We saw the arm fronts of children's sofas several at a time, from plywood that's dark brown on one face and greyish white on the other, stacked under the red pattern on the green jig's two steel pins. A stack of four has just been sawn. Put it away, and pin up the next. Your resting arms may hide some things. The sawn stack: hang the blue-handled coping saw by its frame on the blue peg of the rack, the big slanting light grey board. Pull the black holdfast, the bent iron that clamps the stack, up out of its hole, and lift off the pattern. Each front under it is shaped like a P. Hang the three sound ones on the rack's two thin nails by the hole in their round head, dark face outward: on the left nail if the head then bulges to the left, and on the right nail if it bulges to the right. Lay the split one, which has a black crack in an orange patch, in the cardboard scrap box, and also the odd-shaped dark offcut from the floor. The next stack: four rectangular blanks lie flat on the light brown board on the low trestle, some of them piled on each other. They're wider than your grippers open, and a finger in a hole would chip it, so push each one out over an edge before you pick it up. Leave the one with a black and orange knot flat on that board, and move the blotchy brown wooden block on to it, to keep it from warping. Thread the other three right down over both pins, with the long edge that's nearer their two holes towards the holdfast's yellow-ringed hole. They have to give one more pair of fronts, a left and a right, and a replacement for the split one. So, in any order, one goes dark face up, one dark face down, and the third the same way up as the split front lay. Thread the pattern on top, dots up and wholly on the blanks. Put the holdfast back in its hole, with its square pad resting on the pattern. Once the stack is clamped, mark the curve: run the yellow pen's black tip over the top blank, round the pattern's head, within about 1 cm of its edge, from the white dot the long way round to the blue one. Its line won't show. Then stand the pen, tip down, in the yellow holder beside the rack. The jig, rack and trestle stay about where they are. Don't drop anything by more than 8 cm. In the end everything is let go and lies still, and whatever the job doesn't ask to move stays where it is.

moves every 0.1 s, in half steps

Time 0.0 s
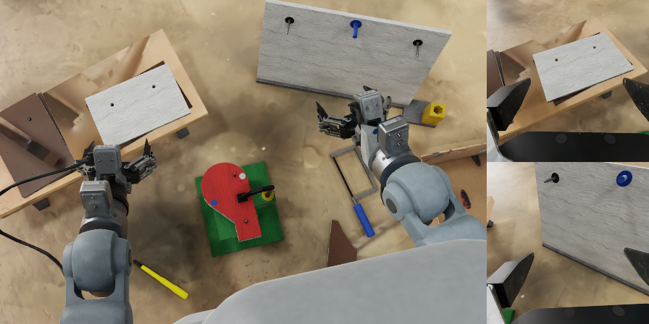C576 R548740345473556578595501532102e609683206 L440741322494558581600502506102e449686171

R489502476500496500460 L500494496497514502493
R479504455501492502460 L498490489491526505493
R462510418501484502460 L492480486487544510495
R452512396504480502460 L498474485484558512500
R444516382502478503472 L493470492481562515500e321428554
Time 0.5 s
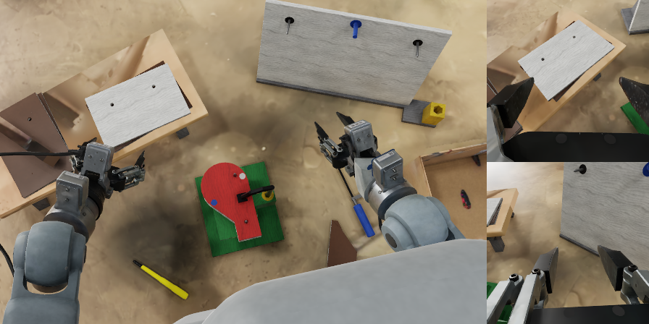C576 R541741332465554577591501541048e613677199 L441738318516566574597506474095e428680173

R446518381501478502484 L503474498479562512500e333422582
R447514383501478502500 L514482513475562509500
R446514381502478503500 L521490525473560506500
R447514383502478503500 L535492554470556504500
R448518382501480502500 L546496573467554503500
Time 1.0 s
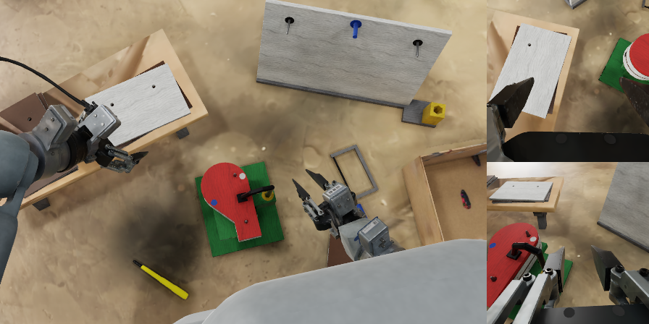C576 R526744301448550569581501559032e620665189 L450734323547582533563495422095e396665208

R460516406501484502500 L546488564474558503500
R470514427499488503500 L535486545480562505500
R488508463500494500500 L512484500491562508500e493450612
R497506486 L499476470502562508500e479442560
L476474431511562507500
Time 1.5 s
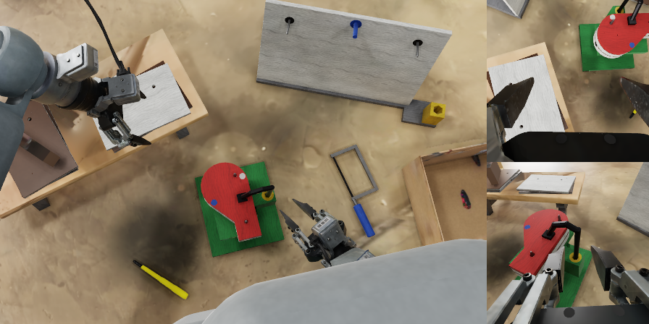C576 R521746289443549566576501565032e621661187 L456728324550586497511490401095e393657240

L474470414516564504500
L476476422515550505500
L490482441511536503500e467444475
L498490464505520501500e478456490
L496496489501506502500
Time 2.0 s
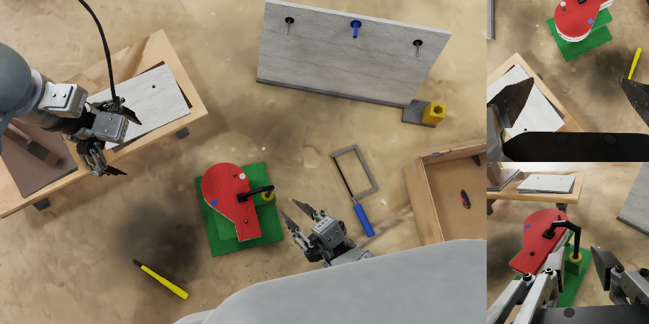C576 R521746289443550566576501565032e621661187 L451723310546588489478499402095e386647234

hold
hold
hold
R489516513499500503500
R479532528499502505500
R470540540500504507500
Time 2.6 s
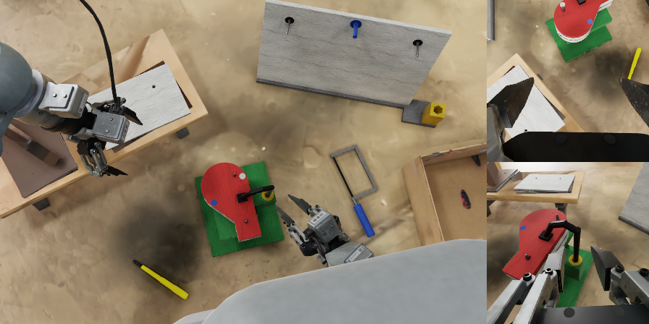C576 R518750292443548566577503564032e618666189 L452723310546588489477499403095e386647235

R467544542499502505500 Le491472508
R470536536 Le489466509
R475526528 L492502498
R485514513
R493504504
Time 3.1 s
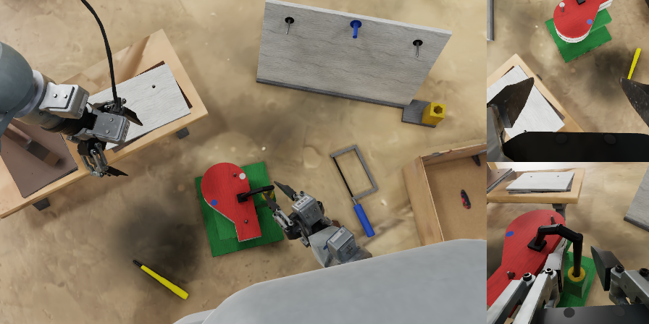C576 R513757300443548567577505563032e612675193 L452724310546588489477499403095e385644235

R499502498498500501468
R499500498499500503468
R499500498498500501479
R499500498500500500491
R499500498500500500491
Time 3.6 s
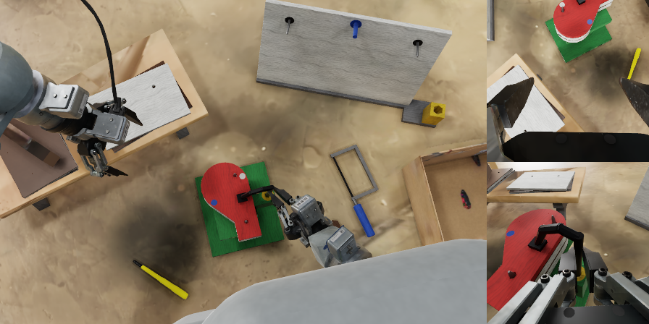C576 R512757299442548566577505564010e612675193 L452724310546588489477499403095e385643236

R500500500500500500491
R500484500
R500468500
R500452500 Le494478506
R501446502 Le493474508
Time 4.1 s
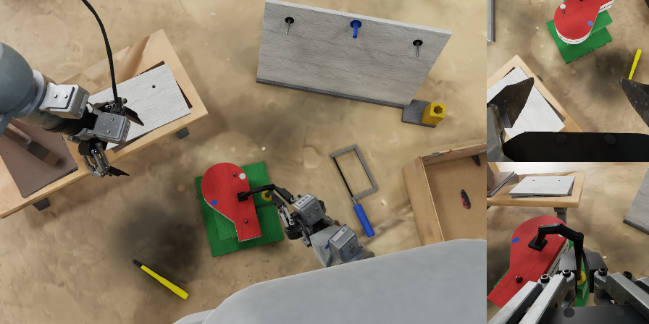C576 R513751299442548566577505563010e613673192 L452724310546588489477499403095e385641236

R501448502 L496500500
R499452503
R499470503
R499486503
hold
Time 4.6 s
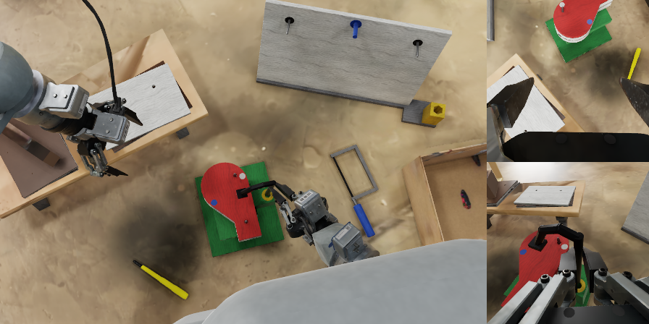C576 R512744299442548566577505564010e615670191 L452723310546588489477499403095e384640237

hold
hold
hold
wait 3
R501492506508492493491
R500486512517482486491
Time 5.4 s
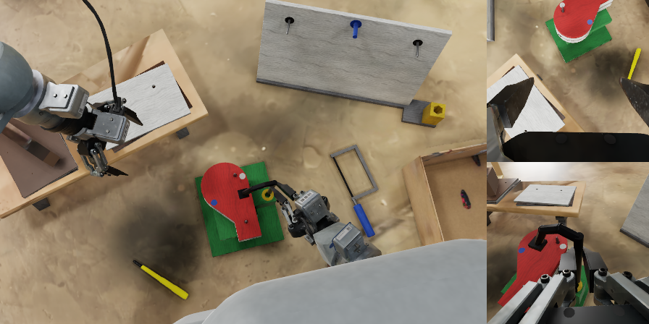C576 R513743300442548566575500567010e618670193 L452723310546588489477499403095e384640237

R497476523529468474491
R496472530536458466491
R498476536539454464491 L523510492501510502500e501488518
R495482535539454464491 L543520482501522502500e507492533
R496492533539456464491 L582534467501540502500
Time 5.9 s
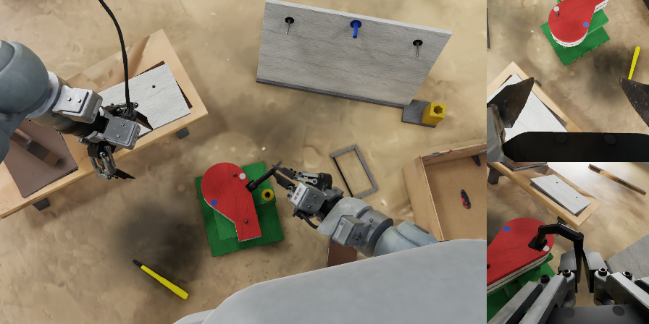C576 R513739307433548557538456581010e630669211 L457727308543589485467500405095e386639242

R496496533539456464491 L603544459502548503500
R497508532539456464491 L617546451502552503500
R499514535539456464491 L612548450502552503500
R500524532536456463491 L610548451502552503500e559524586
R501528534538456462491 L610548451502552503500e569518592
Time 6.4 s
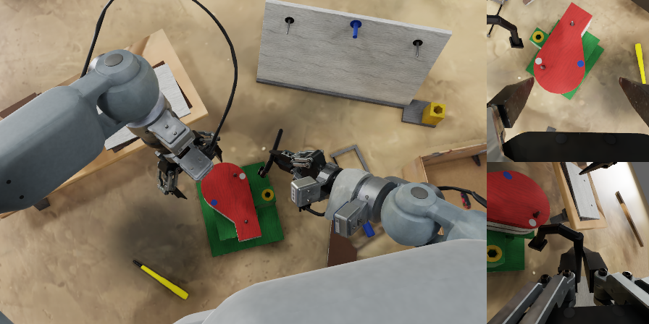C576 R513741314429552547492427568010e636668229 L482738298531591472433500426095e396647259

R501532534538456462491 L583538464502542503500
R502536536538456462491 L561528474501530502500
R502536536539456464491 L526516490501514502500
R504538535537456465491 L510506494e509474527
R504540535537456465491 Le502464524
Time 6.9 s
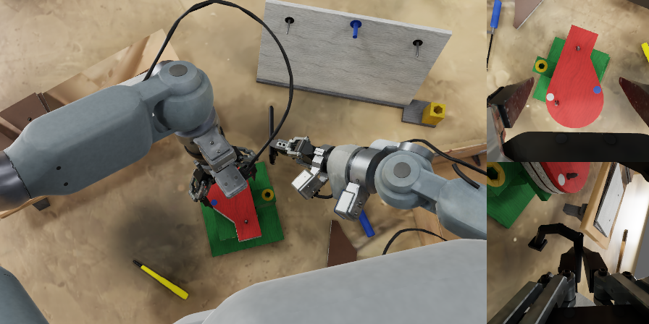C576 R513750322431562538441422520010e635669247 L496744293524591466418500443095e406648271

R503538537540454465491 L497500502
R502538536539452471491
R499536535539452475491
R502540531539450475491 Le504476519
R501542525537450476491 Le505470520
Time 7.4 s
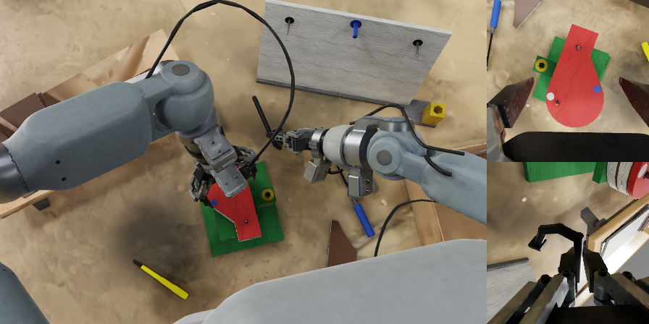C576 R513759329432566531427440468010e632669259 L496744293524591466418500443095e406645273

R501546522539450475491 L497500502
R502548520539450475491
R501548518537450476491
R502546520538450478491
R502546520540450477491 Le504476516
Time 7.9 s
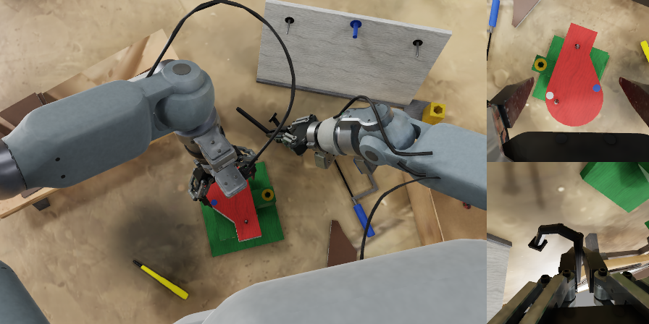C576 R513770332434571523445475420010e627669270 L495744293523591467418500443095e406643274

R501548518539450475491 Le504476516
R498546517539448475491 L496500500
R498544520540448477491
R500544521538450478491
R501546518537450476491
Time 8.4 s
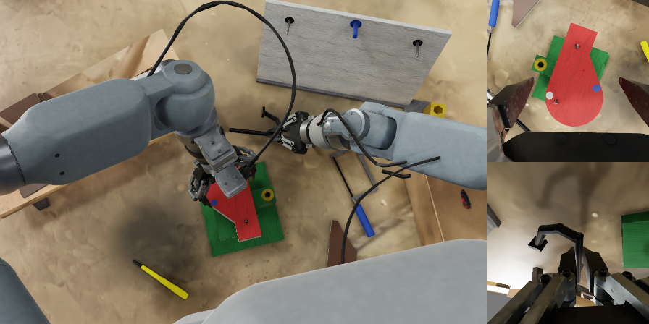C576 R513783336440578520494520402010e619668282 L495744293523591467418500443095e407640276

R501550518534456478491e458484563 Le504484511
R499554514528464484491e447474576 Le504484511
R503548514519478489491
R509542511508490493491
R504524507
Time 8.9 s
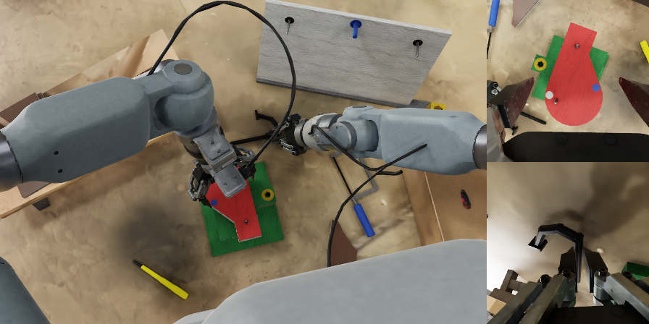C576 R513795338444580520517535408010e610666293 L495744293523591467418500443095e407638277

R500508504e487494514
Re494490513
hold
hold
hold
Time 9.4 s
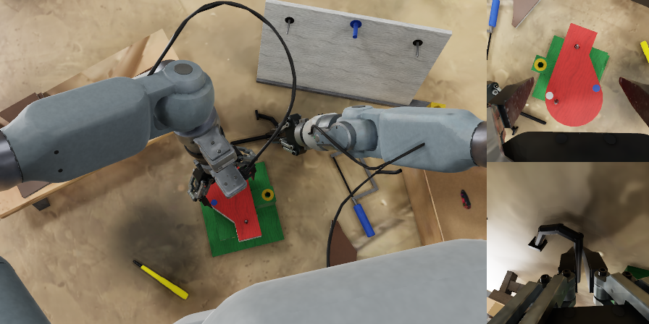C576 R513795338444580520518535408010e609666294 L495744293523591467418500443095e407639277

R498500501502500499516 L502518499
R499500503502500499516 L504536495
R499500503500500500513 L503556489
Re486480529 L503566489
Re483474535 L499558491
